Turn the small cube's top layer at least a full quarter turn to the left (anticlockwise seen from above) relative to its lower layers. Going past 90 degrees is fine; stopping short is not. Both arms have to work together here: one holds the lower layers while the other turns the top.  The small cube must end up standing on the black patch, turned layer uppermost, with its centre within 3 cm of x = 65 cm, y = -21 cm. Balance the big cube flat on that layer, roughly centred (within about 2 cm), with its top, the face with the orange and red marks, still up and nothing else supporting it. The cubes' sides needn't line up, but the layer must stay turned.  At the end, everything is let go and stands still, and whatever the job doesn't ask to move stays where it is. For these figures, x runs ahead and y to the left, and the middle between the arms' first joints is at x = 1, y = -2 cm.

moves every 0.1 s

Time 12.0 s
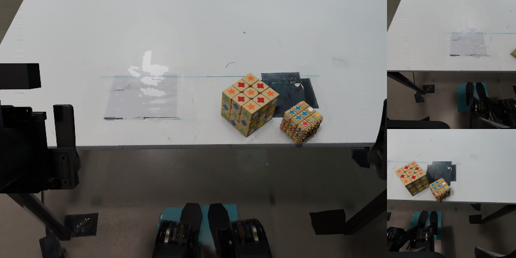C553 R572606309497567574600501503073 L448603307505568573600498496073

R501512508505495502500 L509500507502503500500
R502524517510491504500 L518501515505507501500
R502528518510490504500 L520501517505507501500
R500530524513486504500 L523504520506509501500
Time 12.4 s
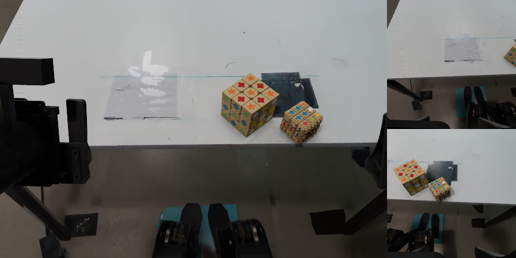C553 R574614311492563577600503507073 L453601310508564576600498490073

R497526531518483505500 L523507522505509501500
R497520527518484505500 L520510520504508502500
R497520528519484505500 L522509522504509502500
R495518531521482505500 L524511525505510502500
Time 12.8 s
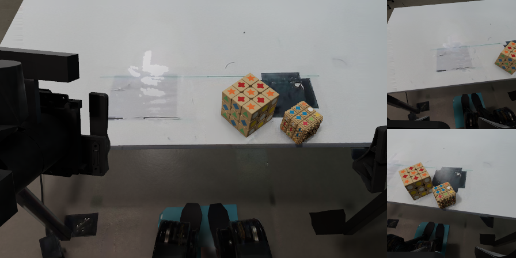C553 R575625319479552583598508520073 L459600315514558580598501482073

R495516526519484504500 L521512523503509502500
R496520526518483504500 L524515524503510502500
R497523529520482505500 L526515525504510502500
R497525526517484504500 L523514522503509501500
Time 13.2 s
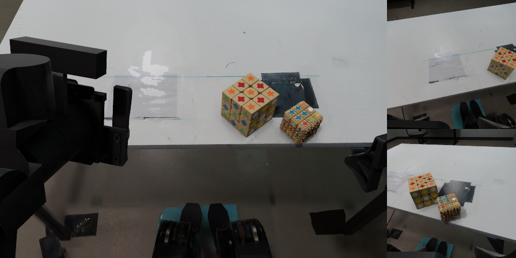C553 R576632327466536587594508534073 L466601321520553582597503474073

R498533525515484504500 L525514524504510501500
R496532525517483505500 L526513526504511502500
R497524522517484504500 L524514523503510502500
R496527521518483505500 L529516525504512502500
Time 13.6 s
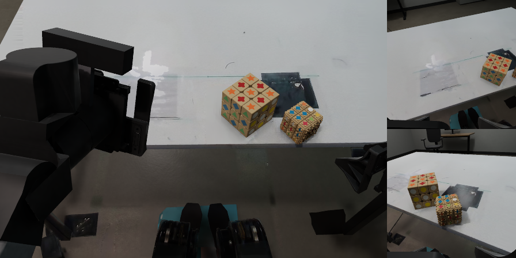C553 R576643335453523585588508547073 L473601328527548583594506466073

R494524521519483505500 L529515525505512502500
R493517516517485504500 L524514521504510502500
R490514514511490503500 L520515518502508502500
R487507512507494502500 L516515515501507502500
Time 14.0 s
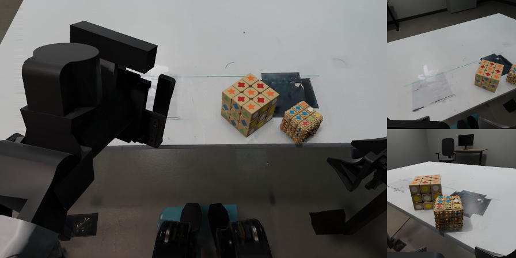C553 R575650342443510582582504557073 L479601333534543584591509459073

R486506513505496501500 L514515513500506502500
R487510513502497501500 L514516511500506502500
R489511513 L512516510499505502500
R493511512 L511515508499505502500
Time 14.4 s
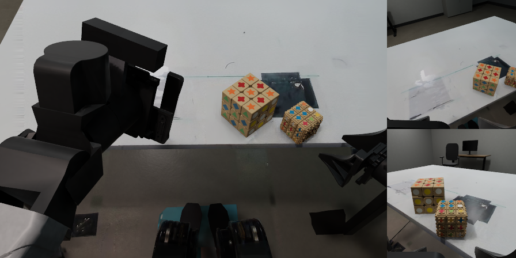C553 R572651345440506580580502560073 L481601336537540584589511456073

R495510511 L509516508498504501500
R496511510 L509516508498504501500
R496513509 L509516507498504501500
R496514509 L510516507498504502500
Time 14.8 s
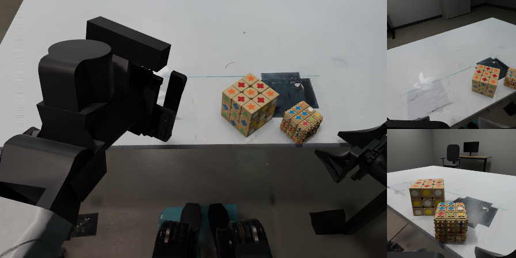C553 R570651348440505579580501561073 L483601337538539584588511454073

R497513507497501501500 L509516506498503502500
R498511505497501501500 L507516505497503502500
R499510503 L505516505497502501500
R499510503 L504516504497502501500
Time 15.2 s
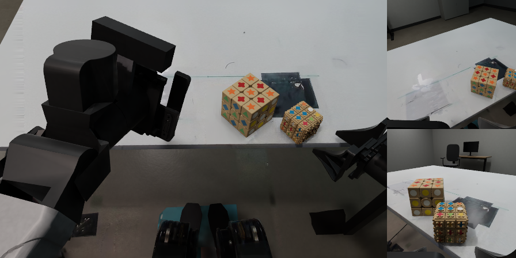C553 R570652349440506580580501560073 L484601338539539583588512453073

R499510502497501501500 L504516504497502501500
R499509502 L503516504497502501500
R499506501 L503516503496501501500
R500503500 L502514502497501501500
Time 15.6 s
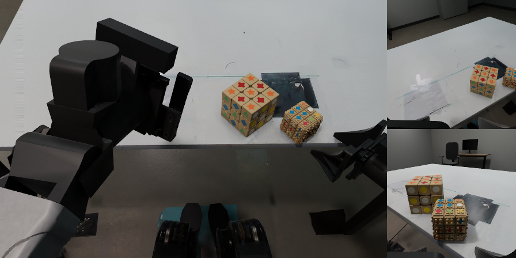C553 R569654349440507580580503560073 L485603339540540582587512452073

L501509500
L500504499
hold
L500497499
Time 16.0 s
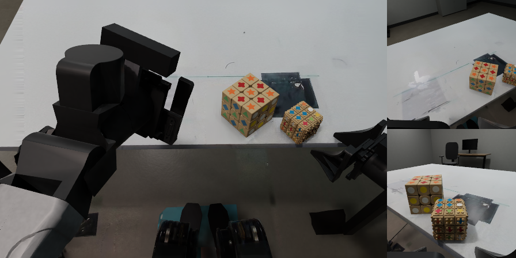C553 R569654349440507580580503560073 L485606339540542581587511451073

L500497500
L499497500
L499497500
L500497500
L500497500
L500497499
L500497499
L500497500
R495506505 L500498500
R491511510500499500500 L500498499
R488512514 L500498499
R487509515 L500498499
R489502515
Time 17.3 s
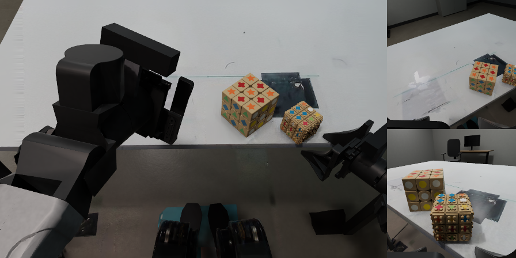C553 R565659352439509579579505561073 L485606339540542581587511451073

R491496515503501500500
R493496515
R494499512
R495500511 L499498499
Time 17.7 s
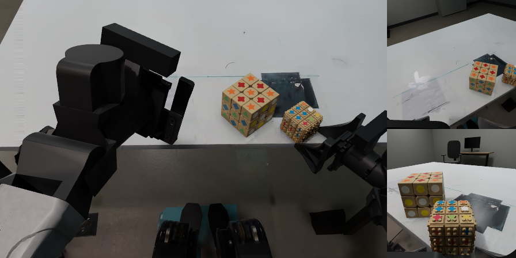C553 R563659356439508579579504561073 L485606339540542581587511451073

R496500509
R495500509
R495500509
R496500508
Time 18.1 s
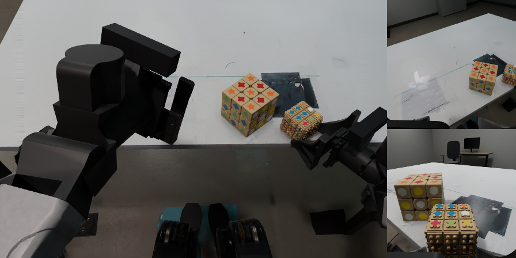C553 R561659359439507579579503561073 L485606339540542581587511451073

R498501505
R499501503
R500501502
R500501502
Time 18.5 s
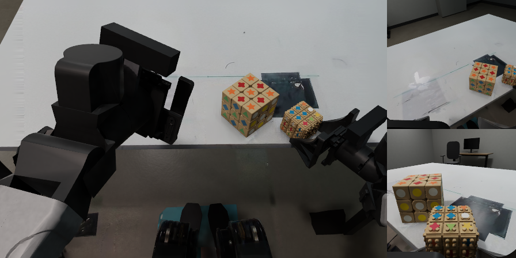C553 R561658360439507579580503560073 L485605338540541582587512451073

hold
hold
hold
hold
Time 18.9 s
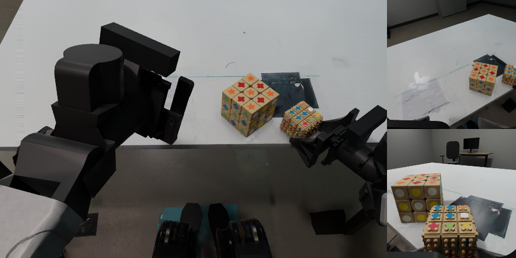C553 R561659360440507579580504560073 L485605338540541582587512451073

hold
hold
hold
R500500500500500499460
R500500500500500499460
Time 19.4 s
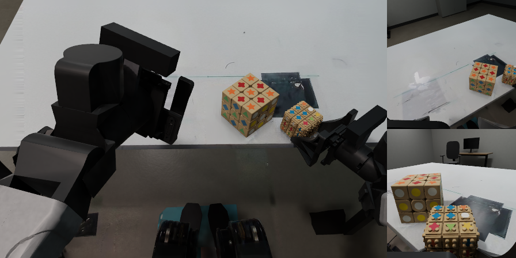C553 R561659360440507579580504560062 L485605338540541582587512451073

R500500500500500500460
R500500500500500500460
R500500500500500500460
R500485500500498500490 L506501500500501500500
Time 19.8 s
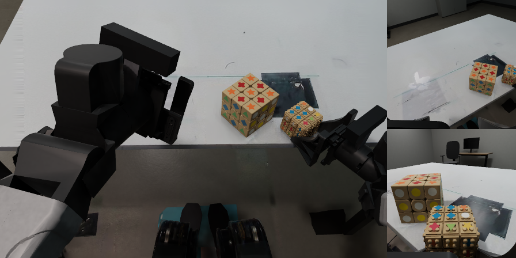C553 R561659360440507579580504560062 L485605338540541582587512451073

R500470499500496500490 L511501500501502500500
R500456499500494500490 L516501500503504500500
R499455497502494500490 L515501501503503500500
R501443494505491499490 L515501502503503500500
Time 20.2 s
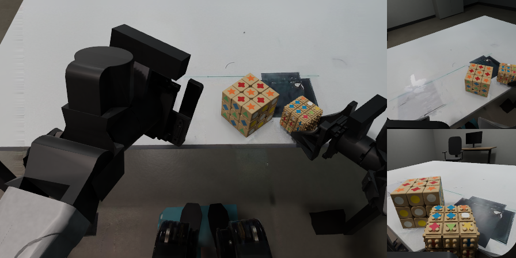C553 R560656361438511577578508562062 L488605338543540581585512449073

R504436493506489499490 L515501503504504500500
R507431492506487499490 L517501503504504500500
R506441492506489499490 L514503503504504500500
R508454487512492495490 L518503503504504500500
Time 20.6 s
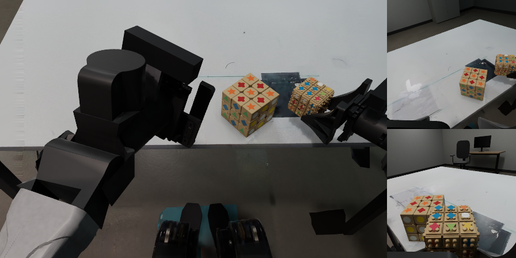C553 R562641362431508572573506568062 L493605338546537581583513446073

R510468484516494490490 L522503503505505500500
R515478483521497486490 L527502503506506500500
R520483483525499484490 L530502503507507500500
R524484484528500483490 L529503504507507500500
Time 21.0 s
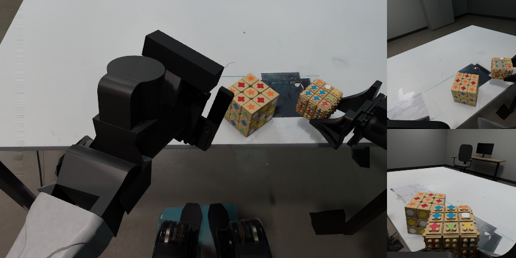C553 R567641359431508572571491569062 L501604337551533579580515442073

R525481487531501481490 L529505506507507500500
R521475490534501480490 L529506506506507500500
R517469491536501479490 L531508507506507500500
R510462493537500479490 L532511508505507501500
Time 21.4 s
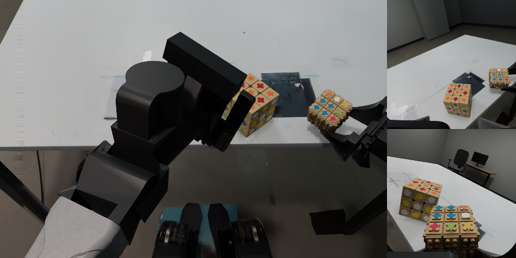C553 R574644358433504575569467564062 L509601337557525578576519438073

R505458495537501479490 L533515508505507501500
R498451498537501479490 L533517508504507501500
R491448500537502479490 L532516507505508501500
R483444503536503479490 L532514507505508501500
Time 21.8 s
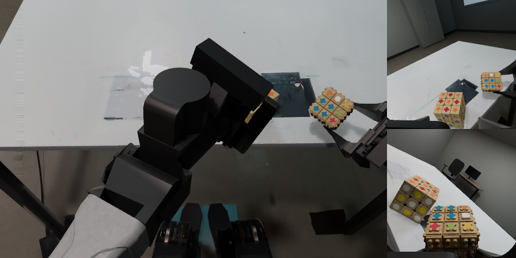C553 R574639361434497575561440552062 L518602338562521576572522435073

R476443504536503479490 L533514506505508501500
R475442504535504480490 L535516517503506501500
R479442504534505481490 L535518527502504501500
R490447503529505485490 L527515527501503501500
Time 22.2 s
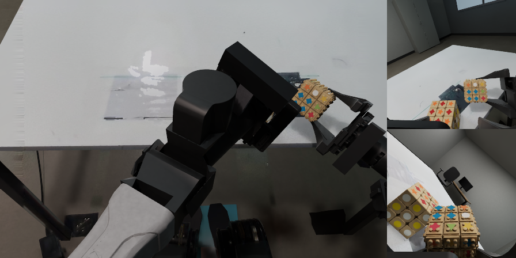C553 R565632364432492573549421537062 L527605342566519573569524432073

R493446503529506486490 L522510526
R493446504528505487490 L519504522
R491447503527505488490 L520500521
R493454501523504491490 L516505515
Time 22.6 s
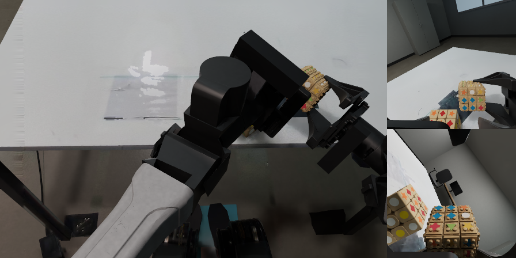C553 R562624367433487573540411522062 L532604348566517573569525432073

R494460500520503492490 L514511512
R496465500518503493490 L512514511
R497467501517503493490 L512513511
R496468501516503494490 L511514510
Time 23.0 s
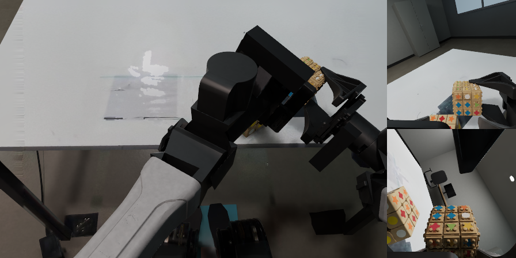C553 R560618368433484572535407512062 L534604350567516573569525432073

R495471500515503494490 L510514509498500503500
R496474500515502495490 L510515509498500503500
R496476501514502495490 L510516509497501503500
R498477500513502496490 L508518508497501503500
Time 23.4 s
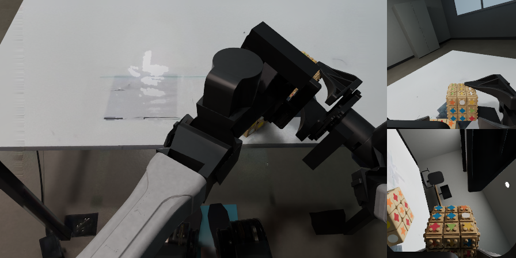C553 R558616369432483572531405506062 L536603351567515573568526432073

R500478499511502497490 L506518507497500503500
R501478498510502498490 L505519506497500503500
R502479497510502498490 L505518505497500503500
R502479497509501498490 L505518505497501503500
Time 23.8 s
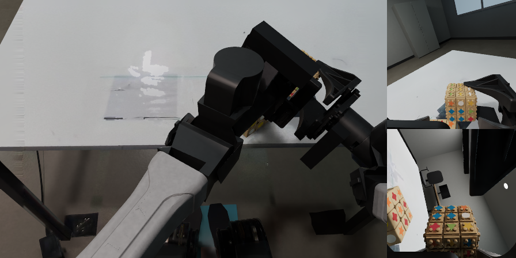C553 R557615370433482572530405505062 L536604352567515573568526432073

R502480497509501499490 L505518505497501503500
R501482497508501499490 L504517504497501503500
R501485497506501499490 L503512502
R501491498503501500490 L502504500
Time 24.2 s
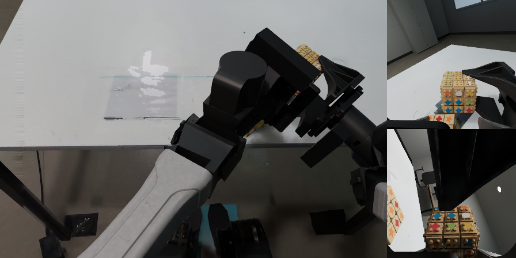C553 R558611369433478571528404498062 L537610353567520572567525431073

R500495499 L501496500
R500496499 L500493500
R500497499 L500494500
R500497499 L500497500
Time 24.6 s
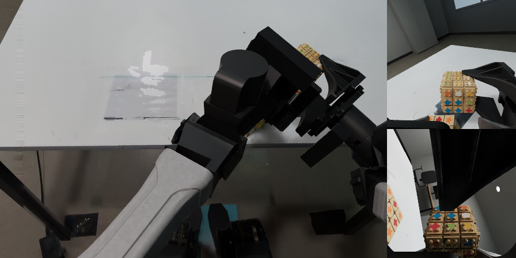C553 R558611369433478571528404497062 L537609353567520572567526431073

R499497499 L499498500
R499497499 L499498500
R500498499 L500498500
R500497499 L499498500
R500498499
R500498499
R500498499
R500498499
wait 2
R500502500
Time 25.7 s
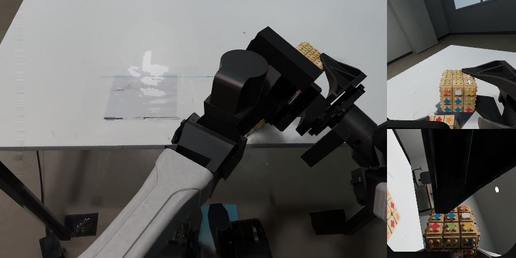C553 R558610369433477571528404496062 L537609353567520572567526431073

R500503501
R500503501
R500502501
hold
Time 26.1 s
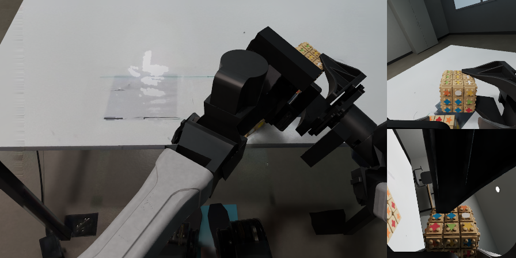C553 R558610369433478571529404497062 L537609353567520572567526431073

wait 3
L504501498499499499500
L508502496498499497500
L508502499498499498500
L508503501
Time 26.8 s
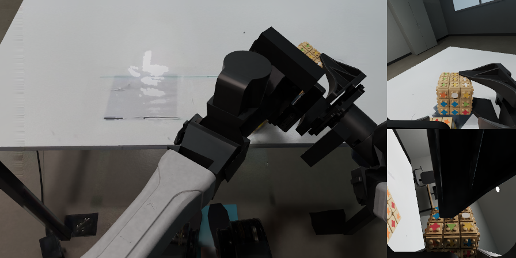C553 R558610369433478571529404497062 L539608352568519571567525430073

L506504504
L505504508
L508507512
L511512516497498500500
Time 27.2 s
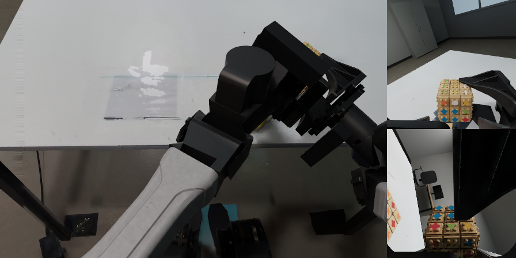C553 R558610369433478571529404497062 L540605353568515571567526430073

L509517513496498501500
L509521511495498501500
L509522509494498502500
L509519511495498501500
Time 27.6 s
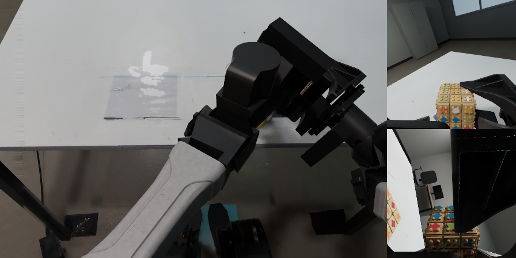C553 R558610369433478571529404497062 L543605357568514572567526431073

L507517508495499501500
L506519508494499502500
L506519508494499502500
L507519510494498502500
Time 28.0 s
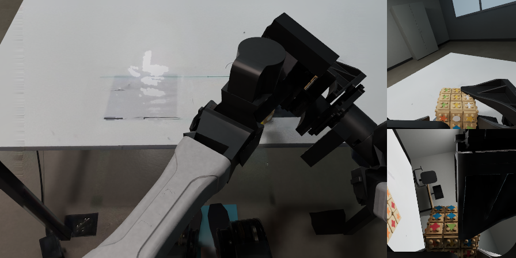C553 R558610369433478571529404497062 L544605358568514572568526431073

L507522508494498502500
L505523506494499503500
L503523504494499503500
L502521504494499502500
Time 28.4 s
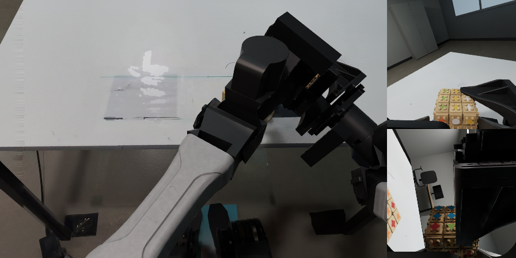C553 R558610369433478571529404497062 L545606359568515572567525431073

L502518504495498502500
L502518504495498502500
L502518503495499502500
L501514501496499502500
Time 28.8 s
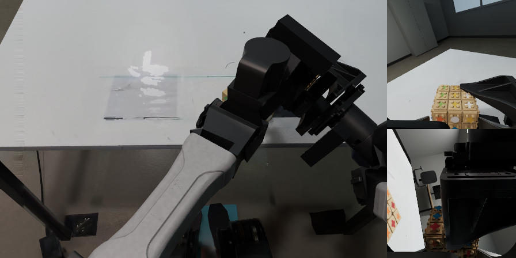C553 R558610369433478571529404497062 L546608360568517572568524430073

L501507500
hold
L500494500
L500494500
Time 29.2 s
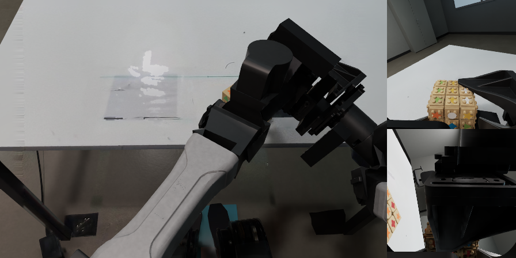C553 R558610369433478571529404497062 L546611360567520571568523430073

L499496500
L499497500
L499497500
L499497500
L499497500
L500497500
L499497500
L499497500
hold
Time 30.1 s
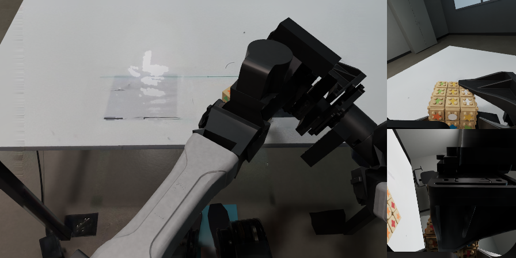C553 R558610369433478571529404497062 L546611360567519572568524430073

hold
hold
L500500499500500500479
L500500499500500500479
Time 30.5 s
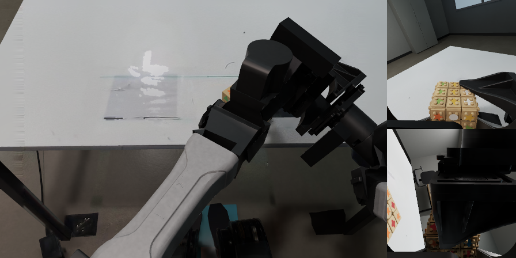C553 R558610369433478571529404497062 L546611360566519572568524431062

L500499499500500500489
L500500499499500500491
L500500499499500500491
L500500499499500500491
L500500499493499492490
L500500499486497484490
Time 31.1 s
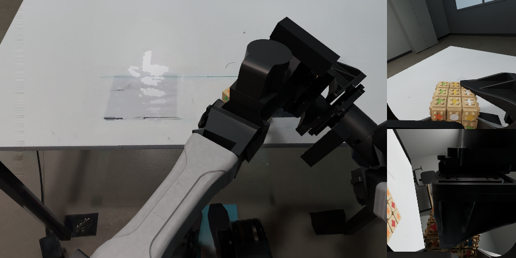C553 R558610369433478571528404497062 L546611360566519572569520431061

L500500499475495471490
L502499498467494462490
L503499497459493452490
L503498498455492447490
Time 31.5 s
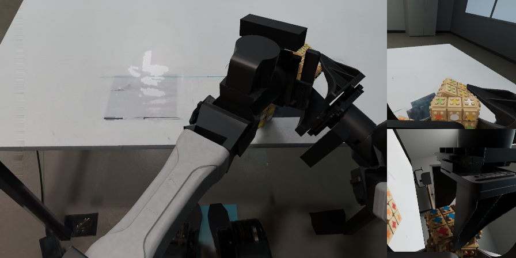C553 R557610369433478571529404497062 L547611359567517572574475437061

R502500500 L504498499452491443490
R502501500 L503500500450490441490
R502501500 L503500501449490440490
L502500500449490440490
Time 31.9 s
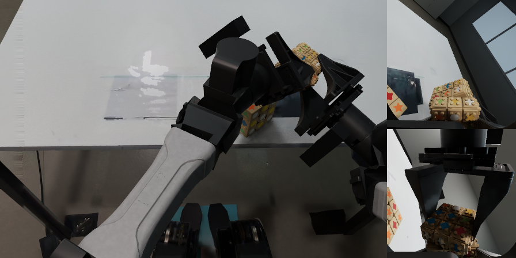C553 R557610369433478571529404498062 L549611357568514572548417471061

L501499501451490443490
R500498499 L501499501452490446490
R501498499 L501500502458491453490
R501498499 L500501502463493460490
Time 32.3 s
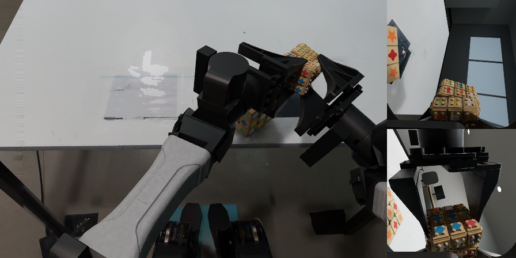C553 R557611369433479571529404498062 L551608356567511574501401514061

R500498499 L499502502474495473490
R500498499 L498503502484497484490
R500498498 L498504501491498493490
R500498498 L499505501494499497490
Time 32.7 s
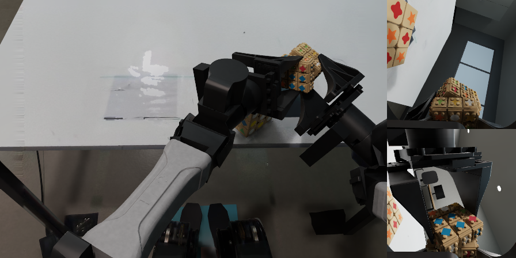C553 R557611369433478571529404498062 L551607357566510574483406528061

R499498498 L499505501496499499490
R499499498 L499505501497499500490
L498505501
L498505501
